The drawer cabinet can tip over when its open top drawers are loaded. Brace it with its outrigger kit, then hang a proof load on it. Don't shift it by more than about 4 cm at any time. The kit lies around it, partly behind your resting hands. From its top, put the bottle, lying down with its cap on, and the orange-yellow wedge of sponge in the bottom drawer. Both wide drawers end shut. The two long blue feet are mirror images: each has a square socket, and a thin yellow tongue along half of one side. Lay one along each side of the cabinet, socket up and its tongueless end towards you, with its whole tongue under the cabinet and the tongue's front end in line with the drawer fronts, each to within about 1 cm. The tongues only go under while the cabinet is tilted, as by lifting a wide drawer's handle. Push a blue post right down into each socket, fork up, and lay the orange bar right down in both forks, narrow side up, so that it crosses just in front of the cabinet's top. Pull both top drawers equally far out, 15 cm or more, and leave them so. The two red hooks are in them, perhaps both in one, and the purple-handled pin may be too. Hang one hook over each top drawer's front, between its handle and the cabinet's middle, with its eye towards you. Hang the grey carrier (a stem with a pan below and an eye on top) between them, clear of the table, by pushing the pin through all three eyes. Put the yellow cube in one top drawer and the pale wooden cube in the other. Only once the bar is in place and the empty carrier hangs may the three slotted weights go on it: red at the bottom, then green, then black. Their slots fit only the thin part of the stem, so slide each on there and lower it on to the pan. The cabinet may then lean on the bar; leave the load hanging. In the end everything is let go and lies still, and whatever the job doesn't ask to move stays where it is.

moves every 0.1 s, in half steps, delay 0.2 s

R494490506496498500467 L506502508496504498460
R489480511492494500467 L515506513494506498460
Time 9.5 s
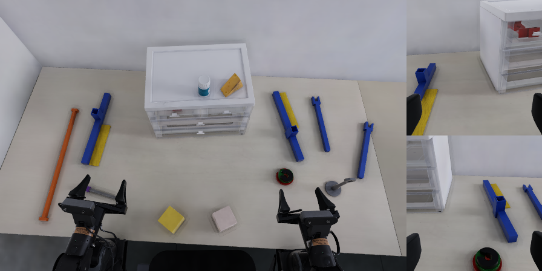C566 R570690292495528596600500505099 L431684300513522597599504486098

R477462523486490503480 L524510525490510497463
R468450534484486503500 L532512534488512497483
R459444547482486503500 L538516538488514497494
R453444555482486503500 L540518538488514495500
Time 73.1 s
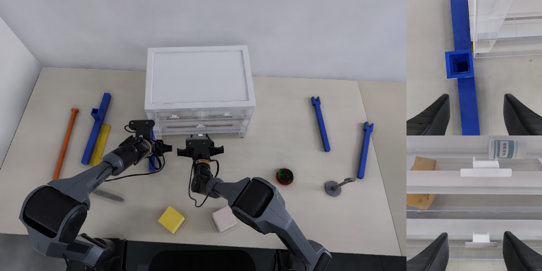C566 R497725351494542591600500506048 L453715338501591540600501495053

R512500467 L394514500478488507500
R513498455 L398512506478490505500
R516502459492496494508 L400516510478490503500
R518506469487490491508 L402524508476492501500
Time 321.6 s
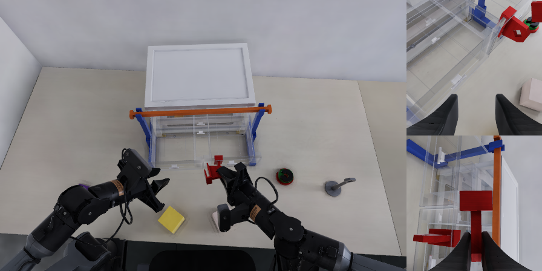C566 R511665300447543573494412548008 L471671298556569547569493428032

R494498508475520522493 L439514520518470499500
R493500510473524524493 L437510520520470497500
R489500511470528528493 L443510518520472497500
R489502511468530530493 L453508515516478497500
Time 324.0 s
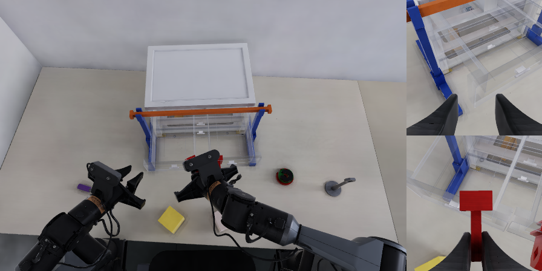C566 R494672300462576552590516541008 L454674302541556572587501450032

R475510483465532520493
R475508485469530518493
R483506489477524513493
R486506497481520511493
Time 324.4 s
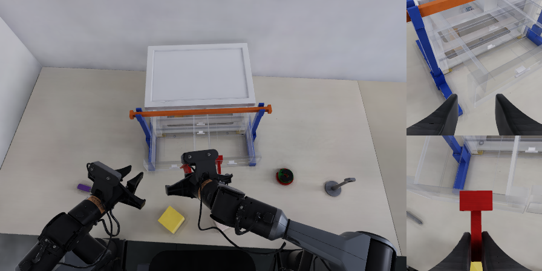C566 R490674297463582544593531520008 L454674302541556572587501450032

R488506503483518509493
R488506505486514507493
R497504512492510504493
R501504518496506502493
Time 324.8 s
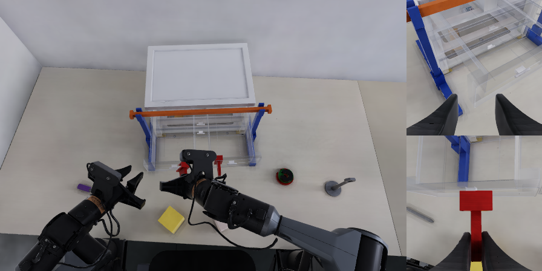C566 R487675296463584539592537508008 L454674302541556572587501450032

R503502524
R503500520
R501498514
R500496508
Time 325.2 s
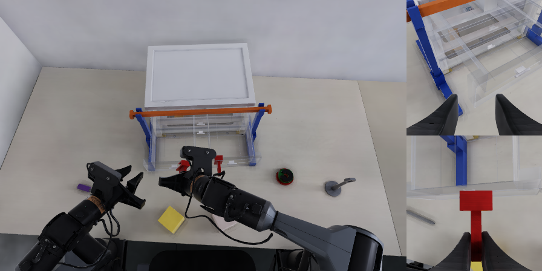C566 R487676298464585538593538504008 L454674302541556572587501450032

R500496508
R500494508
R500494508
R500494508
R500496508
R500496508
R500496506
R498496504
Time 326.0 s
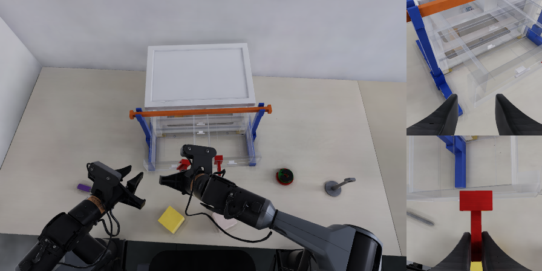C566 R487677298464585538593538504008 L454674302541556572587501450032

R498496506
R498496506
R498496504
R498496504
R498496506
R498496506
R498496504
R498496504
R498496506
R498496504
R498496504
R498496506
R498496506
R498496504
R498496504
R499494512
R501494516
R501492522502500500493
R501494522
R501494522500500498493
R503504516500500494493
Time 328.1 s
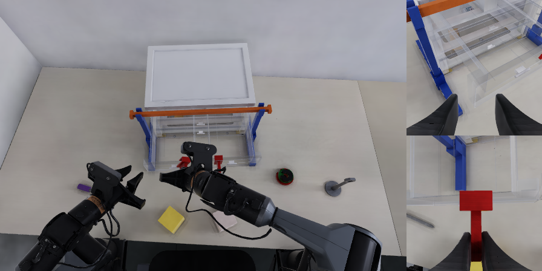C566 R487676301463585538592538504008 L454674302541556572587501450032

R505510510500500492493
R506516506499500490493
R506516504502500492493
R506516504502498492493
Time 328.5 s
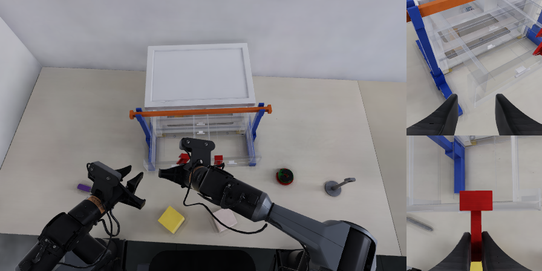C566 R487677302466586537593535504008 L454674302541556572587501450032

R504516506503498490493
R506520506503500490493
R506520504503500488493
R506516502503500490493
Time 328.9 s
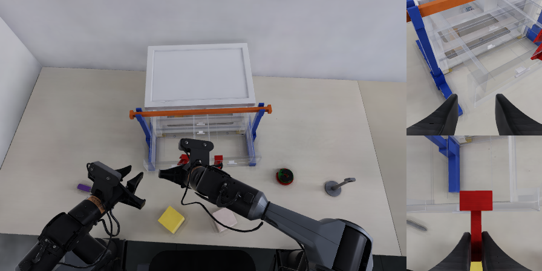C566 R487680303469588537595532503008 L454674302541556572587501450032

R506518502503500490493
R504518504503500490493
R504516502503500490493
R506514502502500492493
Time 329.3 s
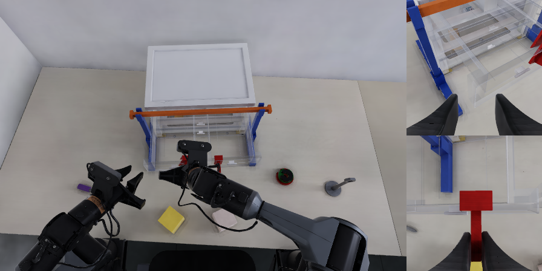C566 R487682303473589537596527504008 L454674302541556572587501450032

R506510502502500494493
R504506502
R504504504
R504502502
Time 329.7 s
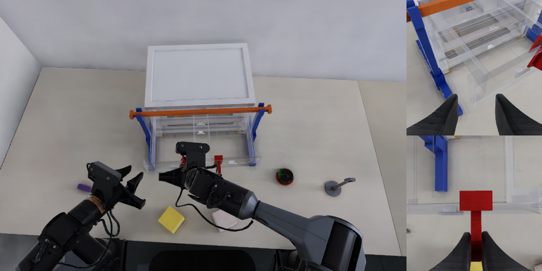C566 R487684303476590537597525504008 L454674302541556572587501450032

R504502502
R504500502
R504500502
R504500502
R504500502
R504500502
R504500502
R504502502
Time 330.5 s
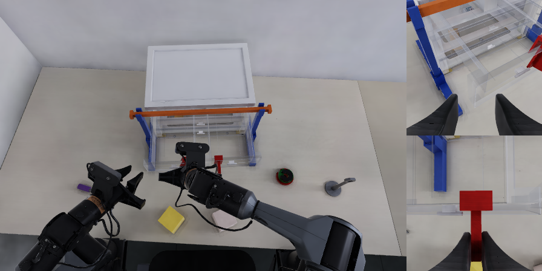C566 R488684303476590537597524505008 L454674302541556572587501450032

hold
hold
hold
R502506500 L509512491494502500540
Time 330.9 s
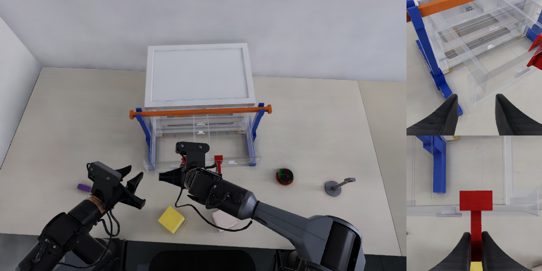C566 R488684303477589538597523505008 L454674302541556572587501450032

R502512500 L521524485488506499540
R500510500500500500525 L532544472476508501540
R498506500502500500525 L540560462468510504522
R498504500500500500519 L530552466472506504510
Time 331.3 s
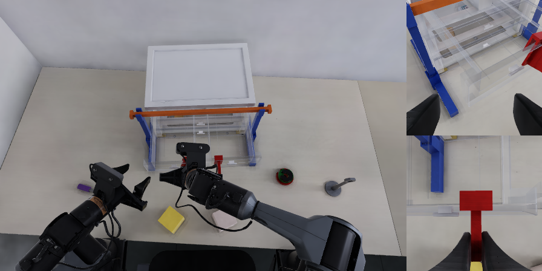C566 R488685303477590538597523505013 L457676300544559568584498446077

R496502500 L526554460472504508500
R496502500 L527558454471506510500
R496502500 L525560452471506512500
R500484492 L521564449473506516500
